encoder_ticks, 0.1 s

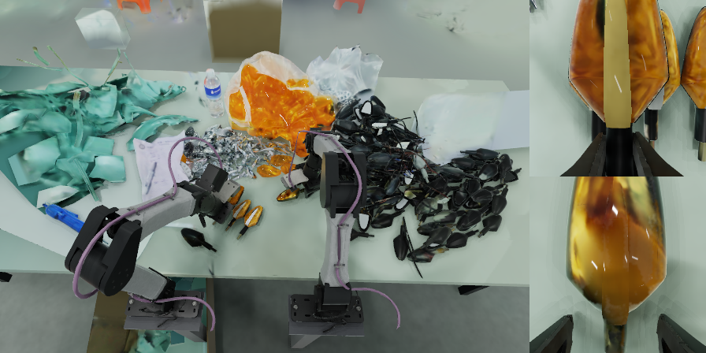R joints 2 128 95 -62 -8 -114, 399 -186 24, -9 14 -99, 89 45 -2, 54. L joints -27 83 45 -30 1 5, 275 89 73, 33 -19 -92, -52 -85 -1, 15. Camera -163 -43 901, 57 0 -82, 3 -100 2
2076,3502,3131,1343,1954,747,54,1745,2989,2559,1709,2061,2106,15

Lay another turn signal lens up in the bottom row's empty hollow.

2073,3507,3122,1359,1958,750,55,1743,3000,2545,1711,2059,2105,0
